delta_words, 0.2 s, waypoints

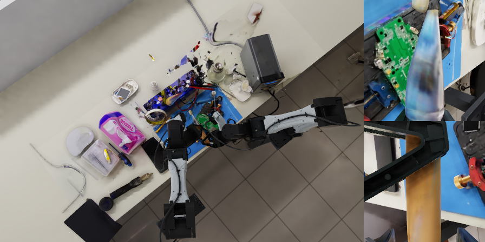R 104 1277 133, -74 66 -14, 59 73 34, 42. L 69 1278 185, 54 67 50, 57 -73 37, 20. Camera 1373, 0 99 17, 100 0 0

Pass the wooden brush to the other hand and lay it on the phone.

R right 14 up 13 away 4 tipaway 0 open 1 L right 0 tipaway 0 close 7
